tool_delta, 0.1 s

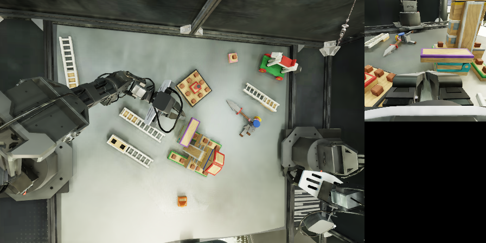R 470 517 -175, 0 100 -1, 94 0 -35, 49. L 167 673 -6, 86 26 -44, -46 -1 -89, 0. Camera 711, 24 97 -4, 97 -24 0

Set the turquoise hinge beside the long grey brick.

R500500500500500500501 L498501518500500500500
